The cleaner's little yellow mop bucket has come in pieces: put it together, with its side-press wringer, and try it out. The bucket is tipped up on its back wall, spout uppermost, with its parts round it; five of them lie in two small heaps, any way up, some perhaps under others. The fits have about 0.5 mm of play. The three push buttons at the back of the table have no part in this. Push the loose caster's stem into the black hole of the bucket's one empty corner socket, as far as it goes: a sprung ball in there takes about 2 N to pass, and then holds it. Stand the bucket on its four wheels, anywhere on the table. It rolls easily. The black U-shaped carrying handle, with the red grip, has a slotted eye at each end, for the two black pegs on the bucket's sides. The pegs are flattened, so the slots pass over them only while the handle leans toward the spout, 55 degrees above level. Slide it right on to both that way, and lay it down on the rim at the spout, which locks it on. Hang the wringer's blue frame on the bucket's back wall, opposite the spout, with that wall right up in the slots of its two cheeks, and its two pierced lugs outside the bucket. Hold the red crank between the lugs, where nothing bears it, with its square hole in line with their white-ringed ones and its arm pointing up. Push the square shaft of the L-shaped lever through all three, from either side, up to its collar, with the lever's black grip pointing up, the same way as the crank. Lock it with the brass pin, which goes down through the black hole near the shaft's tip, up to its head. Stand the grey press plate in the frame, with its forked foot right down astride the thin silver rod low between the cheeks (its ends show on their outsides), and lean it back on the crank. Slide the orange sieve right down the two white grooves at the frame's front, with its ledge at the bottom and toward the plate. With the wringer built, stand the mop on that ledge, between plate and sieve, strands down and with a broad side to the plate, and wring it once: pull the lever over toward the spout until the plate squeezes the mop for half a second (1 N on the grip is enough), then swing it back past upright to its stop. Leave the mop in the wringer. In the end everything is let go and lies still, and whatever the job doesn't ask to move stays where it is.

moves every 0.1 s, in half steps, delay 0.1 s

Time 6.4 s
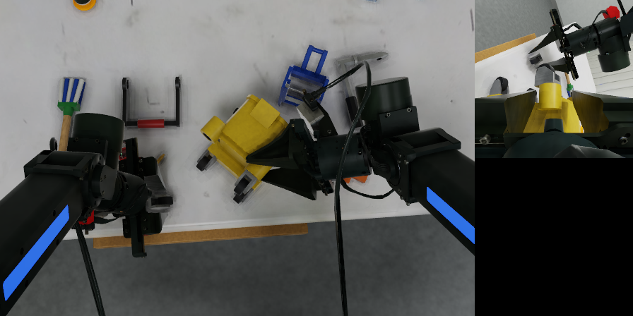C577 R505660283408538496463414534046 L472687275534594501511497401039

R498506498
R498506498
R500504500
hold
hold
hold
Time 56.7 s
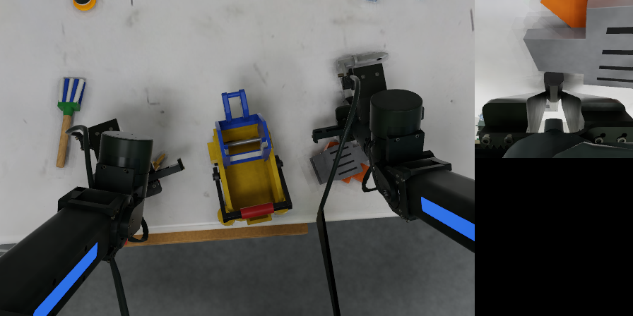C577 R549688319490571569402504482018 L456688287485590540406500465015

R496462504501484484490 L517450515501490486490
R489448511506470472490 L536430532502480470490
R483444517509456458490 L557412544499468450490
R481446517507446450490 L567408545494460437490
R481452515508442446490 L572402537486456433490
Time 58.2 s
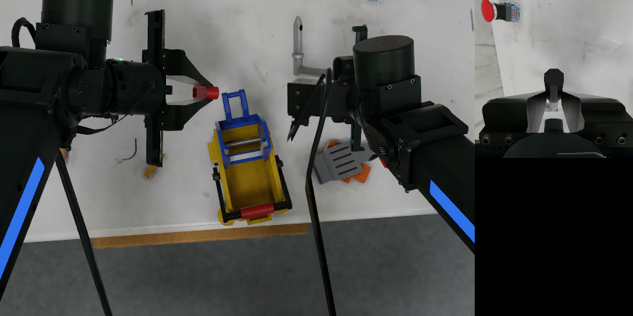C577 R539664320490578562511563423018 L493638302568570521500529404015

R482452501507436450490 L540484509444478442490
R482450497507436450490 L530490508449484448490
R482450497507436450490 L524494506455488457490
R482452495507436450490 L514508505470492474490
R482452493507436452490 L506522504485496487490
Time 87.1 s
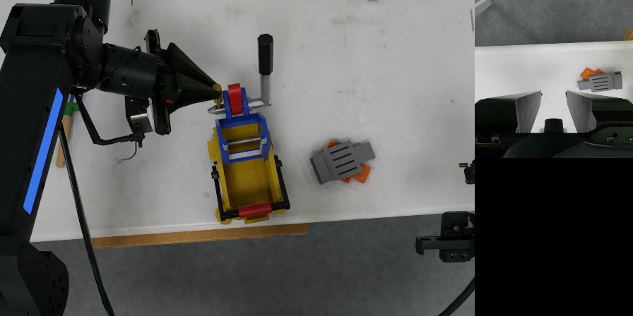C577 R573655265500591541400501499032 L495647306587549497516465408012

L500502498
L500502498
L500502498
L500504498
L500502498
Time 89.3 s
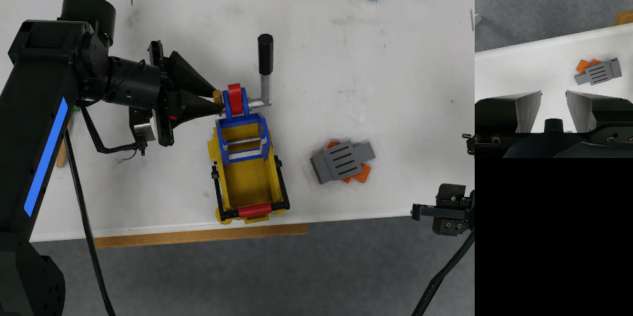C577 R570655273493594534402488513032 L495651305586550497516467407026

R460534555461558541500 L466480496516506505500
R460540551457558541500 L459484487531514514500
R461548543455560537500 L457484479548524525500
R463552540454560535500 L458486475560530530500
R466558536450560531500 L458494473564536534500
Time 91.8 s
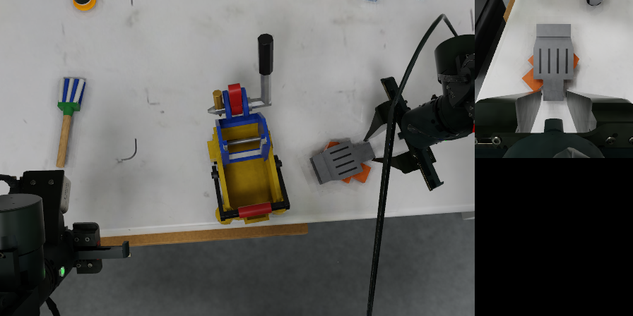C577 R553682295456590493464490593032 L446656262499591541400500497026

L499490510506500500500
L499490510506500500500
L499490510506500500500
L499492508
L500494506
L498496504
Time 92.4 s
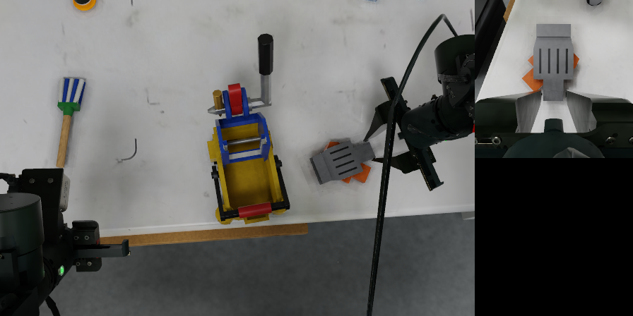C577 R553682295456590493464490593032 L446655263498590543400500497026

hold
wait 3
R498510500
R496518500
R496520502
R496512504
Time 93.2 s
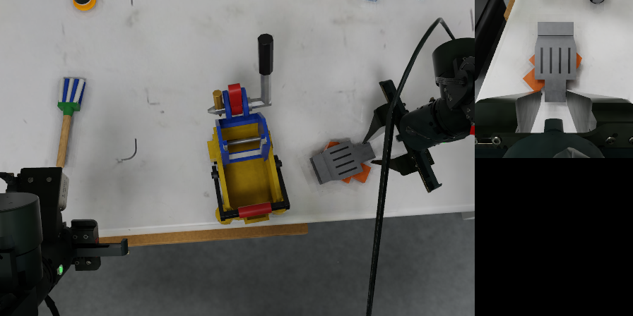C577 R553684295456590492464491593032 L446655263498590543400499497026

R496510506
R496514504
R494516504
R494516502
R496510504
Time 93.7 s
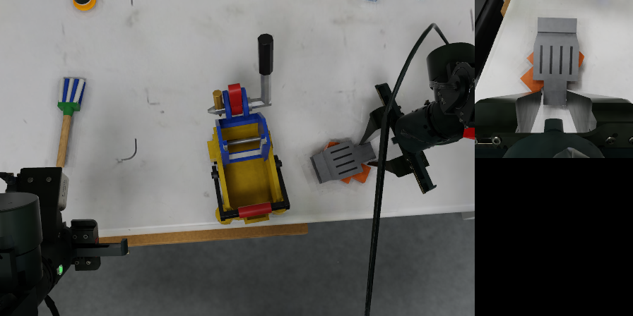C577 R552687295456589492464491593032 L446655263498590543400499497026

R498504504
R498504502
hold
hold
hold
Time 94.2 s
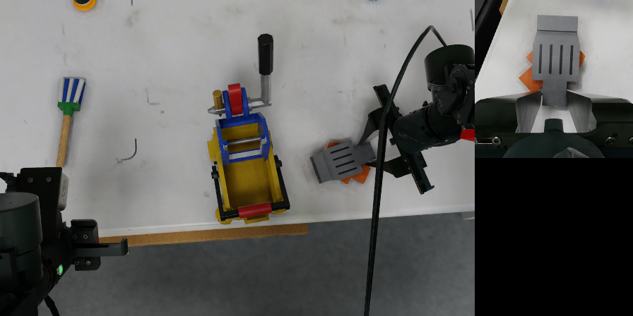C577 R552688295456589492464490593032 L446655263498590543400499497026

hold
hold
hold
R500500500502500498468
R500500500502500498468
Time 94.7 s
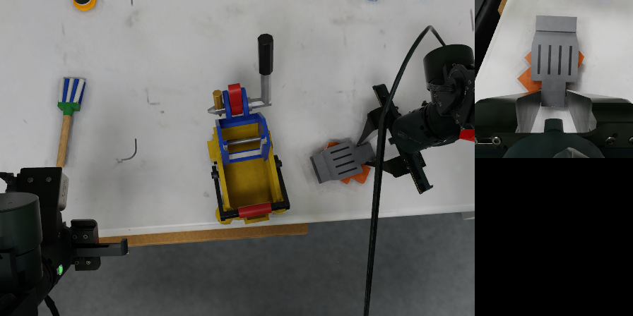C577 R552688295456589493464490593028 L446655263498590543400499497026

R502498502500500498473
R500498502500500500473
R500498500500500500473
hold
hold
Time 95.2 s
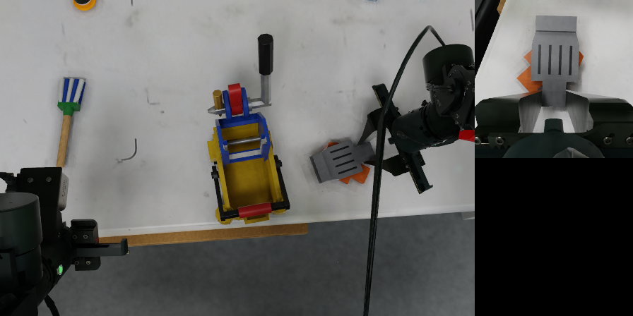C577 R552688295457590493464490593028 L446655263498590543400499497026

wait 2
R500488500
R500476500
R498442506502498498490
R495414512506496498490
R480386527521484491490
R469376538531472486490
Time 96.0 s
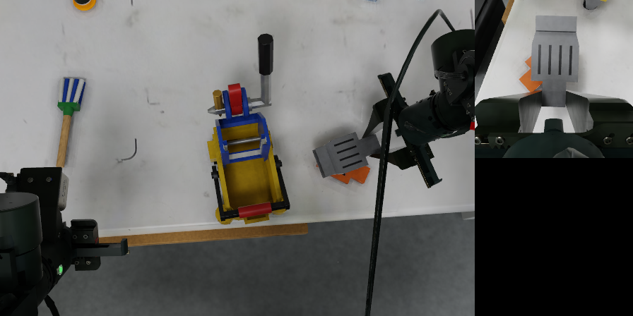C577 R551677297458591495463488592028 L446655263498590543400499497026

R457372543539462481490
R453372543544458479490
R453374537544458475490
R456374535546458475490
R448376527550456473490
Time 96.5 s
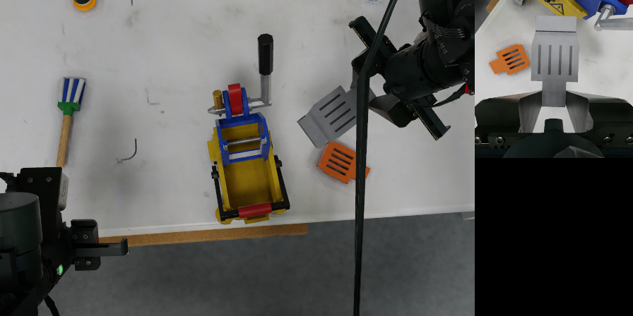C577 R540646307471595515435469569028 L446655263498590543400499497026

R442378524554456472490
R434392524556456468490
R428404527558454468490
R420432529558456466490
R414454528559458464490
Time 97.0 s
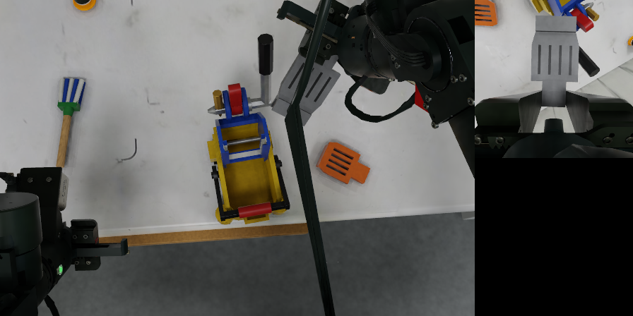C577 R522621311483586547407470523028 L446655263498590543400499497026

R406490520561460462490
R401510511561460460490
R412516500556468466490
R426512491552474473490
R462502495537486486490
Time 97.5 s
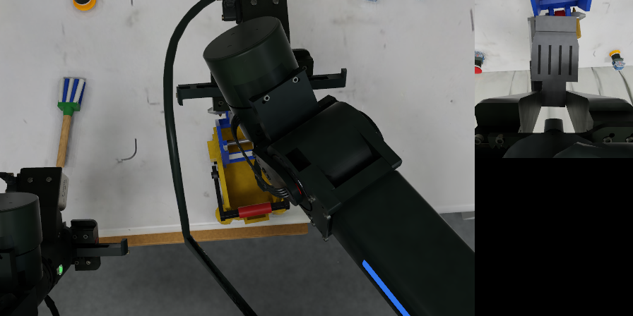C577 R503629309488570570401496488028 L446655263498590543400499497026

R484496503522494497490
R497486510514500503490
R497480510510500505490
R495478510508500505490
R495480510508500503490
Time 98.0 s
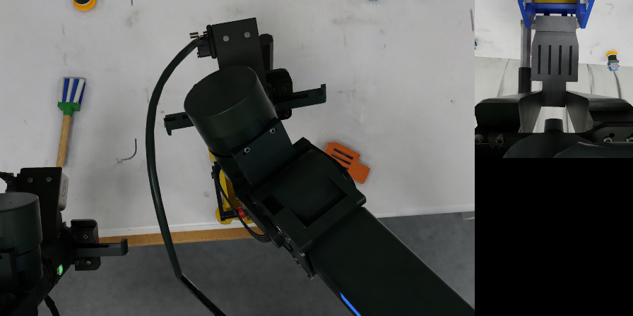C577 R500631307488563576401502483028 L446655263498590543400499497026

R495482508508500503490
R495482508508500503490
R498486506
R498492504
R498496502
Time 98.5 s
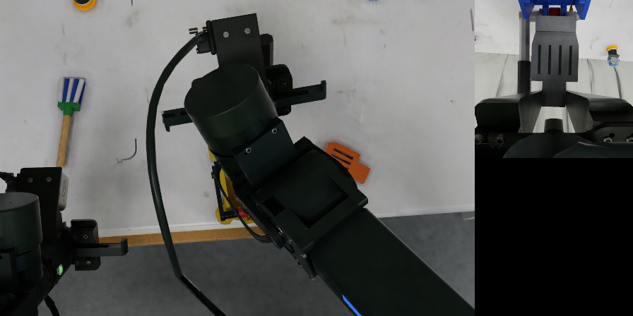C577 R499630308487561578401501483028 L446655263498590543400499497026

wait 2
R500502498
R502506496498500498490
R502512494
R503518492
R502518494
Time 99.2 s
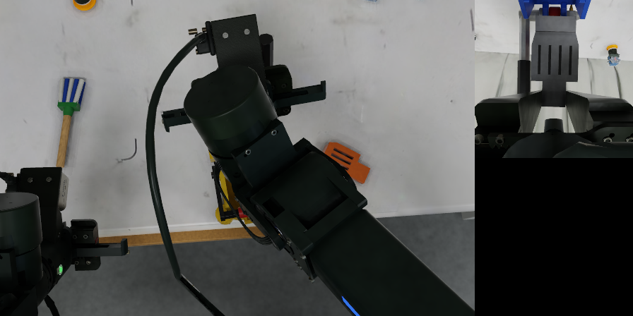C577 R499630308488561578401502483028 L446655263498590543400499497026

R502514496
R500514496
R500514494
R500514494
R502516494
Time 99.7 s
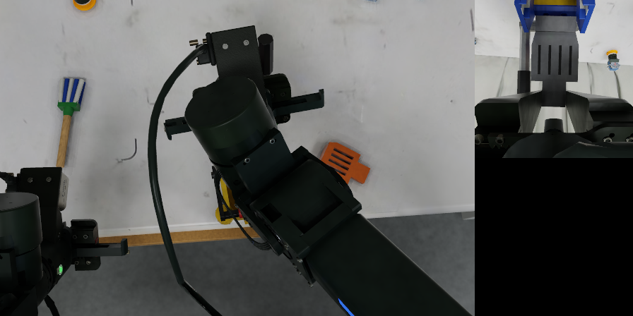C577 R500633307488561578401502483028 L446655263498590543400499497026

R502514494
R500512494
R500514494
R502514496
R502514496
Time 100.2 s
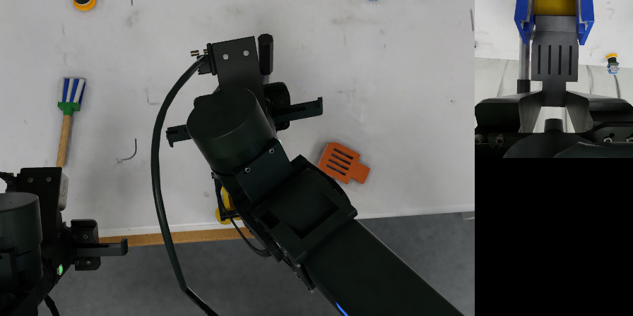C577 R500636306488561578402503483028 L446655263498590543400499497026

R502514494
R502514494
R500514494
R500514494
R500514494
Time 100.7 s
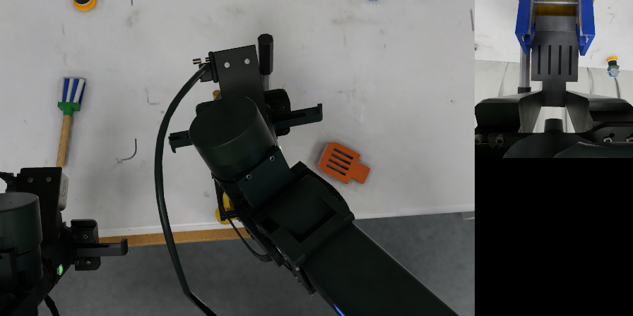C577 R500639305488561578402503483028 L446655263498590543400499497026

R500516494
R500516494
R500516494
R500516494
R500518494
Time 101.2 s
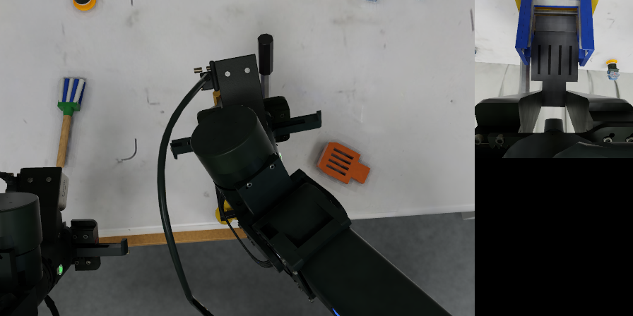C577 R500641304488561578402503483028 L446655263498590543400499497026

R500518494
R500518494
R500522494
R500520494
R500518496
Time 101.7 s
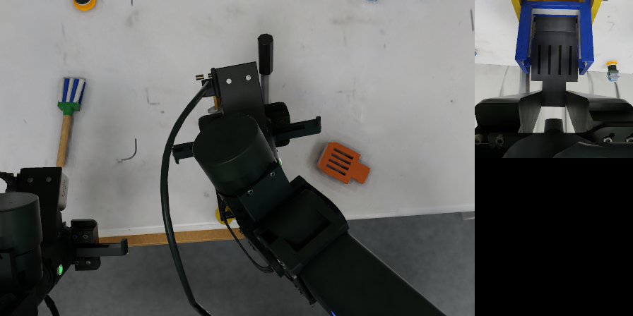C577 R500643303488560579402503483028 L446655263498590543400499497026

R500514496
R500514496
R500512496
R500512496
R500512496
R500508496
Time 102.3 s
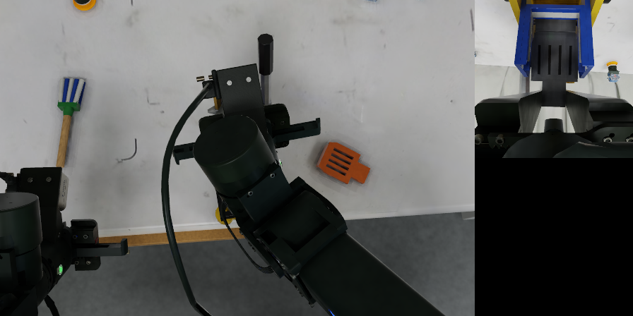C577 R500644303488560579401503483028 L446655263498590543400499497026

R500506496
R500504496
R500504496
hold
hold
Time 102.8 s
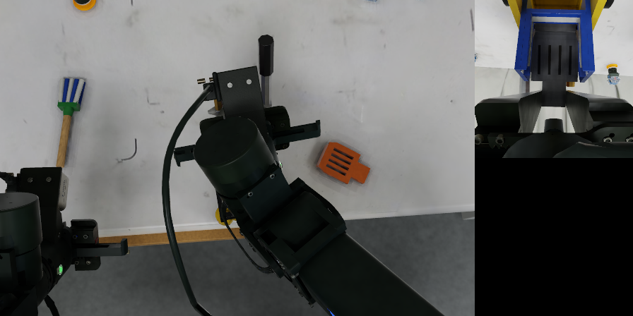C577 R501645303488561578401503483028 L446655263498590543400499497026

hold
hold
R498502506490500499490
R497506510482500497490
R499506508486502499490
R499506508484502499490
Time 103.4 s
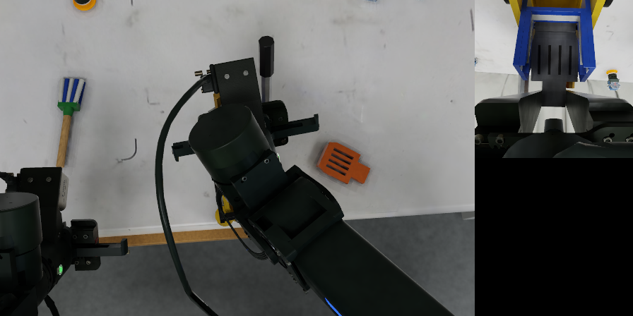C577 R500646303489566574402503483028 L446655263498590543400499497026

R497508510478500497490
R501506508484500497490
hold
hold
hold
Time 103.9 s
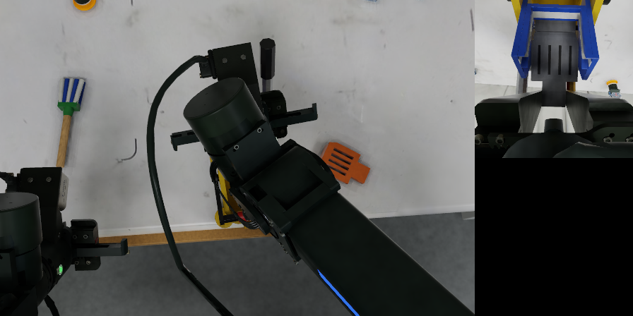C577 R500647304490574567402503483028 L446655263498590543400499497026

hold
hold
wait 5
R500498502502500502519
R500498502502500502519
R500498502502500500515
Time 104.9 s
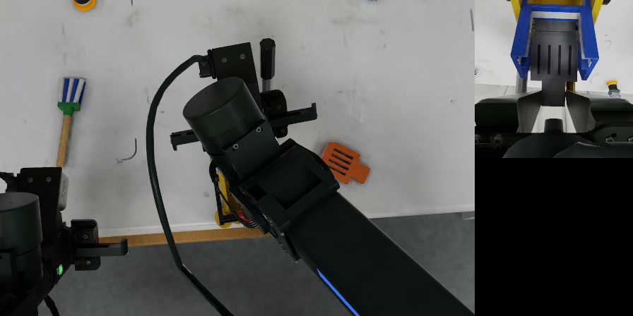C577 R500647305490574567402503483037 L446655263498590543400499497026

hold
hold
hold
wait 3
R500488494
R501478488
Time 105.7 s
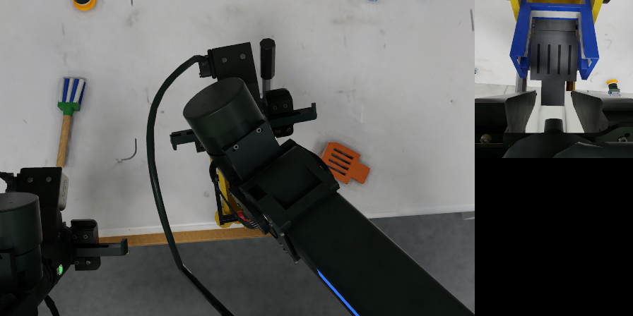C577 R500647305490574567402503483045 L446655263498590543400499497026

R510454475496496500500
R521438463494492498500
R564464474482468493500
R603500491471448488500
R626540500470436492500
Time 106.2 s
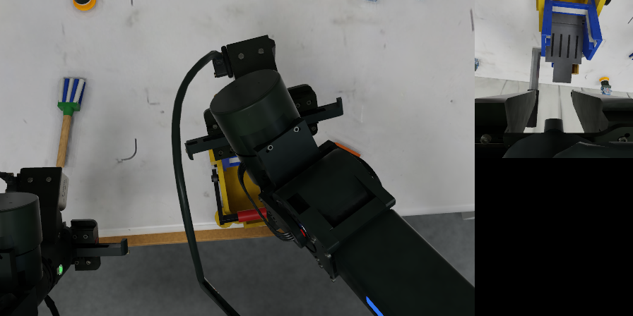C577 R508637301484577561404503472045 L446655263498590543400499497026

R615556496476428500500
R587574490489428513500
R575588487499434520500
R564600478508442525500
R560596476518450527500
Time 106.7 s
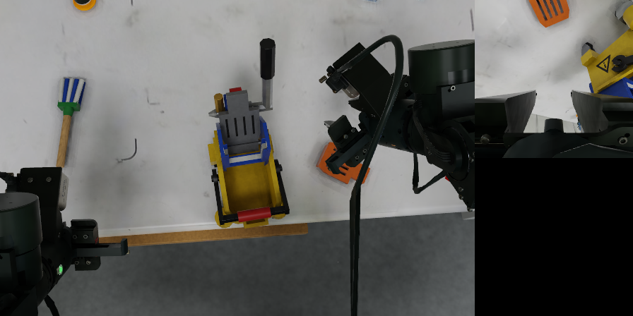C577 R537655300458583537427494432045 L446655263498590543400499497026

R553592463526456528500
R551588453532460530500
R537572450532468528500
R527556452532474526500
R506534472525482518500
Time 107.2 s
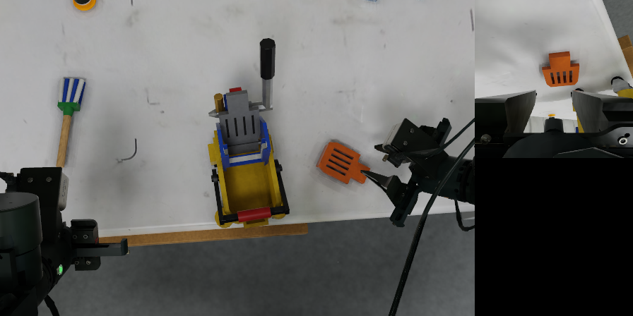C577 R552679289434566536448495415045 L446655263498590543400499497026

R491522487515488511500
R488504499508494507500
R488498495504496506500
R490496493500496506500
R490496493499496508500
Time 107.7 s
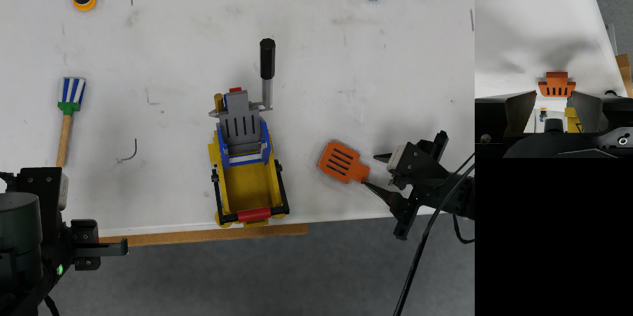C577 R553683287430561538453502412045 L446655263498590543400499497026

R490496493497496508500
R490496493498498506500
R494496496
R496498496
R498498498
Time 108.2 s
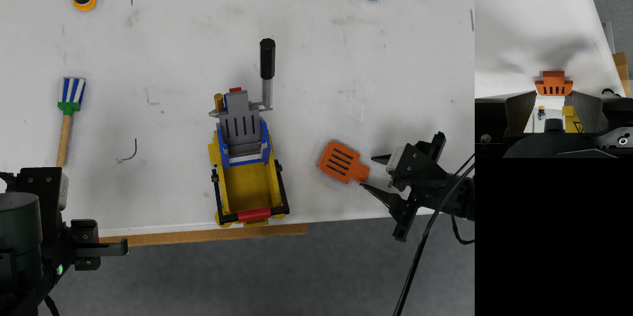C577 R552683287428559537454500411045 L446655263498590543400499497026

R498498500
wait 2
R498508502
R496516502
R494520504502498500500
R498514504
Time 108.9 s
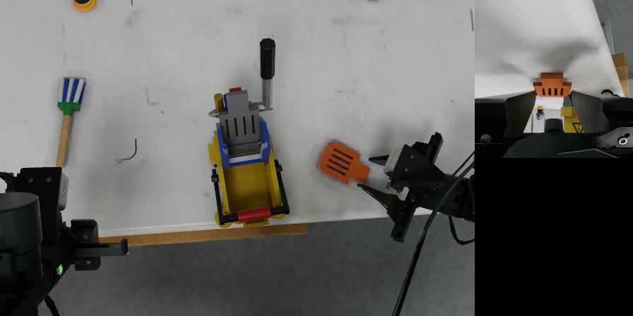C577 R551684286428559537455500411045 L446655263498590543400499497026

R498512504
R496512506
R496516504
R496516506
R500512504
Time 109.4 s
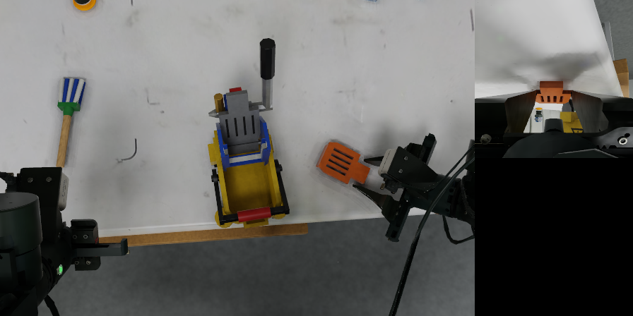C577 R550687287427558536456501410045 L446655263498590543400499497026

R500506504
R502502502
R502502502
R502504502
R502504502
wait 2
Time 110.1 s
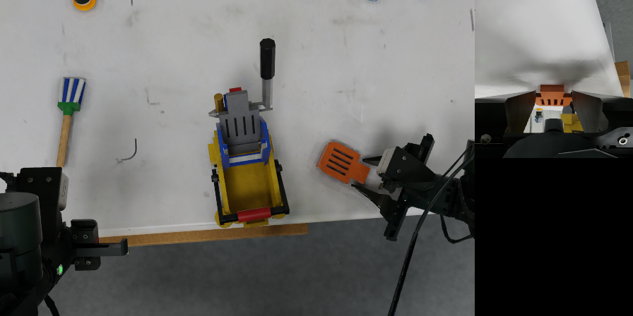C577 R550688287427558536456501410045 L446655263498590543400499497026

hold
R500502500500502500460
R500500500500502500460
R500502500498500500469
R500502500498500500473
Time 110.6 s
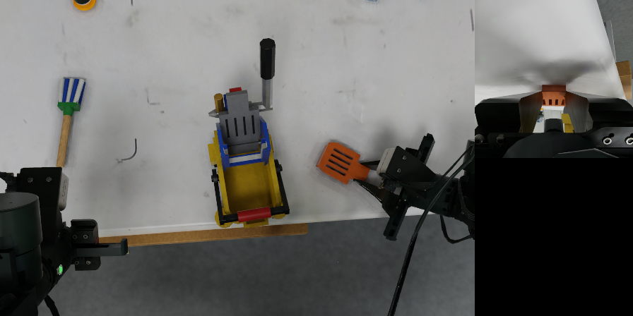C577 R550688287427558537455501411028 L446655263498590543400499497026

R500502498500500500473
R500502498500500500473
hold
hold
hold
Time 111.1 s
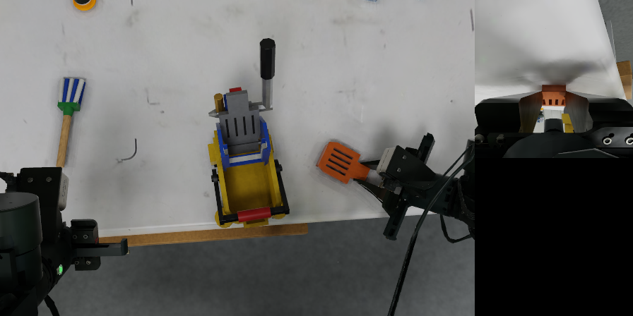C577 R550688288427558537455501411028 L446655263498590543400499497026

hold
R500486500
R502474502
R502462502
R502458506
R500472504
R500486502
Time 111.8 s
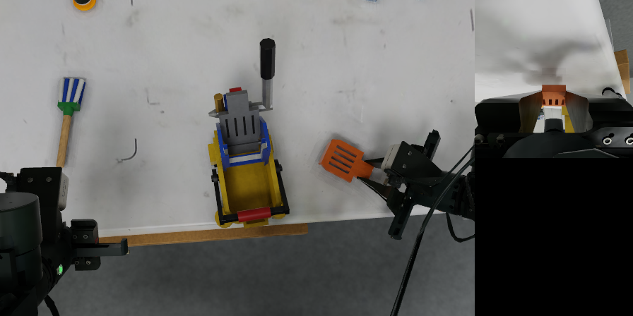C577 R550683287428559536455499411028 L446655263498590543400499497026

R500492502
R500492504
R500492504
R500492506
R500492504
R500494504
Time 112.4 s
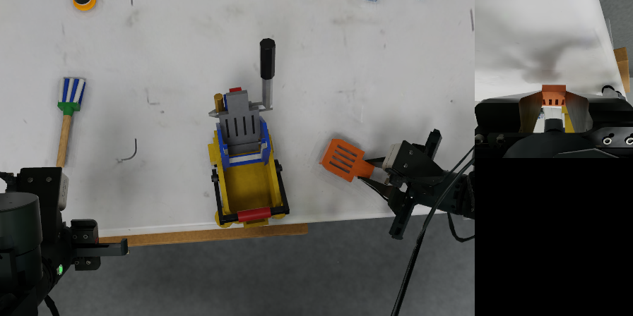C577 R550682287428559536455500411028 L446655263498590543400499497026

R500496502
hold
hold
R500488502
R500476502
R497448510504496494490
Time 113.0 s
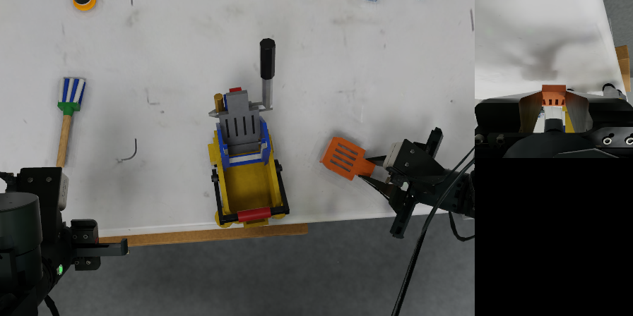C577 R550680288428558537455500411028 L446655263498590543400499497026

R493426518507492488490
R477408541518478471490
R462402554527468458490
R453398547531460450490
R452400535532458448490
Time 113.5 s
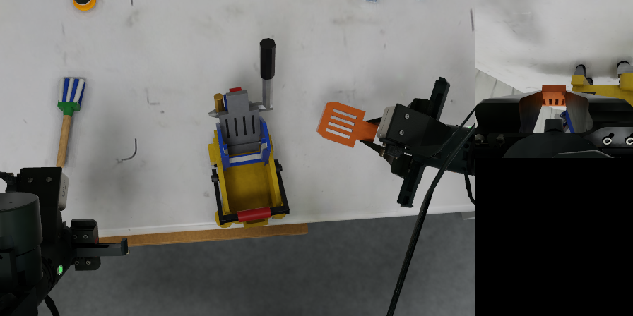C577 R545659298434566537472523407027 L446655263498590543400499497026

R453400517530458448490
R453400507530456448490
R454408493532456448490
R457418483532456448490
R458434475530454448490
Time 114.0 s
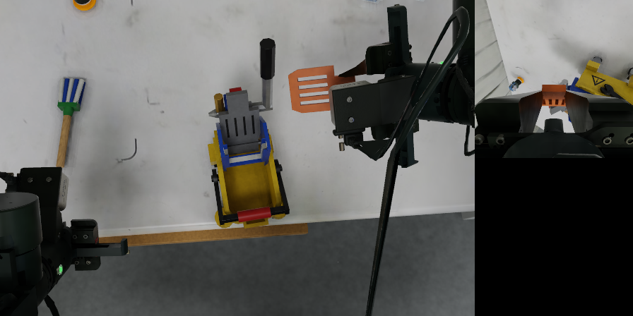C577 R532632303450578537520552417027 L446655263498590543400499497026

R460444473532454448490
R462460473532454448490
R464470475532454448490
R463486479532452446490
R463496481534452446490
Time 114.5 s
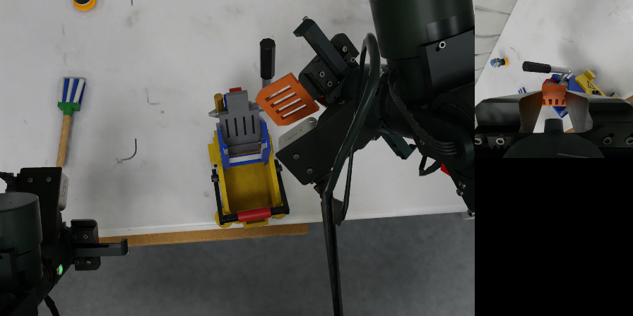C577 R520620297467584543569552449027 L446655263498590543400499497026

R461510485534454446490
R459518487536454448490
R457524487534454448490
R457520487536454446490
R463516485531460452490
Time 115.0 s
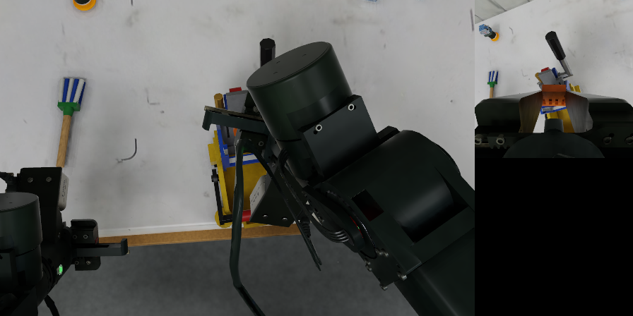C577 R508625291483581556598521499027 L446655263498590543400499497026

R471512486529468458490
R486512493520480473490
R494514498513490483490
R502508504507498490490
R502500504504500494490
